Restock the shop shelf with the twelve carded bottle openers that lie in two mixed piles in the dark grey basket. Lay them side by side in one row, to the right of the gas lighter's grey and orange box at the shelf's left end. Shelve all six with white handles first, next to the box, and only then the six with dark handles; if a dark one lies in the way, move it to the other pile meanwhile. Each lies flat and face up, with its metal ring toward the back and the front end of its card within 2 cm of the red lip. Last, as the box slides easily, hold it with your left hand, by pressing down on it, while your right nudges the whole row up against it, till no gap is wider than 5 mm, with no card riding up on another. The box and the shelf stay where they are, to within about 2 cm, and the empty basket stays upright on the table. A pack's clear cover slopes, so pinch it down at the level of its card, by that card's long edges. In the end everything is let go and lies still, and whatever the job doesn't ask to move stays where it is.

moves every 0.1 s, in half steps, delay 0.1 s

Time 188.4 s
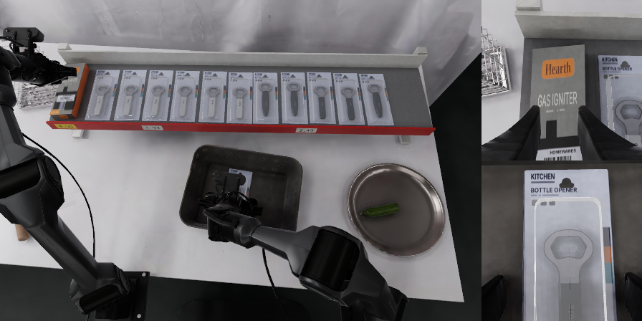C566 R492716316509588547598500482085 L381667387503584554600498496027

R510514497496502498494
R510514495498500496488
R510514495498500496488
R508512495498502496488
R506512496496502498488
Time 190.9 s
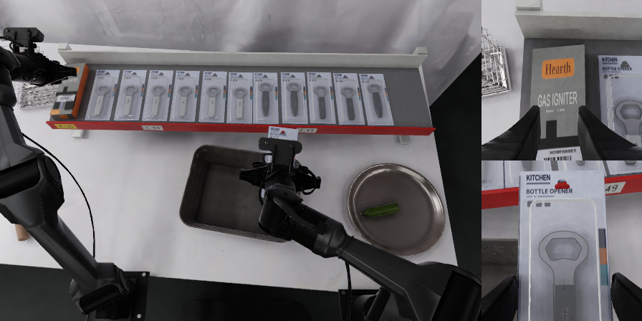C566 R522669322510576565599498486067 L381668387503584554600498496027

R553468516503496508500
R551468516501496508500
R560470517499494508500
R572470520494494506500
R551470516498494506500
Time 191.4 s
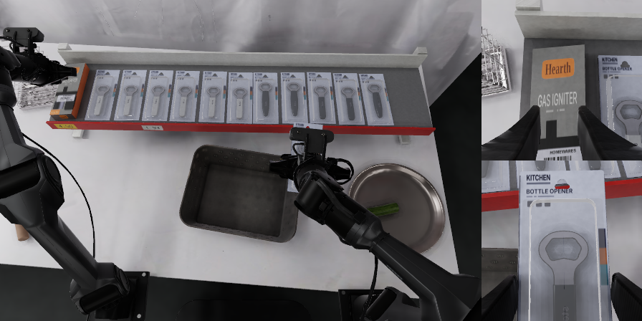C566 R537669325509580560599498487067 L381668387503584554600498496027

R549468516498494506500
R558470519496494506500
R572468522494494504500
R550464520498494506500
R548460522502494506500
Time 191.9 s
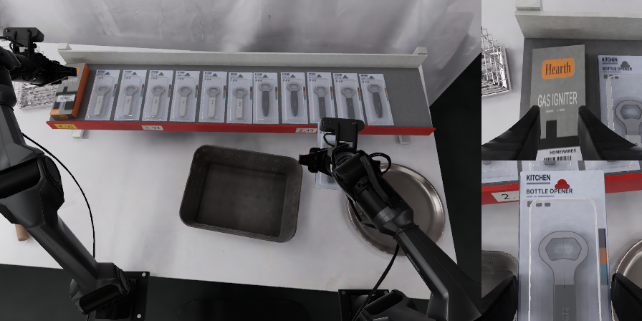C566 R552671328509586550599497489067 L381668387503584554600498496027

R556458526502494506500
R571460531500494504500
R552460526502494504500
R552464524504494504500
R560466525504494504500
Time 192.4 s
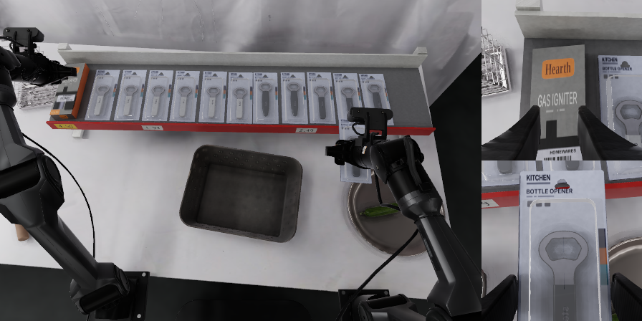C566 R566671331506589545600498491067 L381668387503584554600498496027

R573466530504494502500
R554464526506496502500
R554464526508496501500
R562464527508496501500
R571464531510494499500
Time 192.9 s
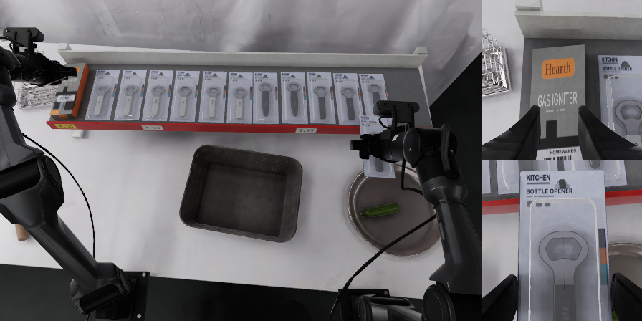C566 R580671334503591541600500492067 L381668387503584554600498496027

R554464528510494499500
R546464526510494499500
R540464525510496499500
R538464525512496499500
R532462524512496499500
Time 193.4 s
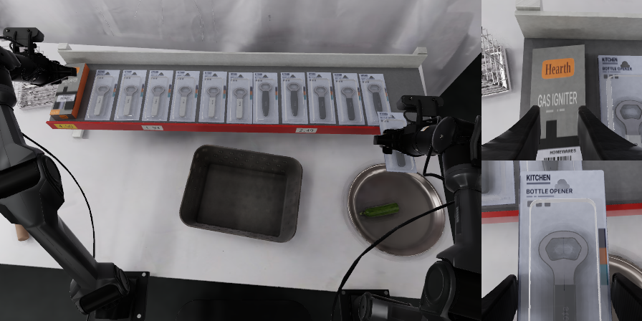C566 R592672337502591541600501494067 L381668387503584554600498496027

R526462522512496499500
R520462521512498497500
R516462519510498497500
R516462519510498497500
R516460519512498497500
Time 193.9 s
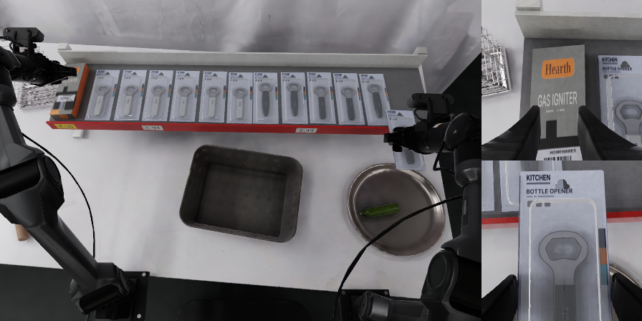C566 R597673339501591541600501495067 L381668387503584554600498496027

R516462519512498499500
R509460517512498499500
R505460516510498497500
R501460514510498497500
R499460514510498497500
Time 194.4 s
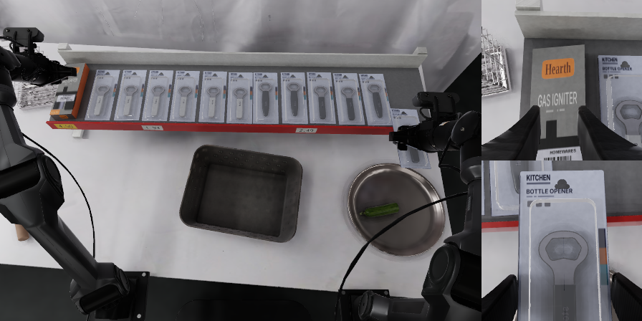C566 R600673339500591541600502495067 L381668387503584554600498496027

R499460512512500497500
R499460512512500497500
R499466510510500497500
R499474508508500497500
R496484504
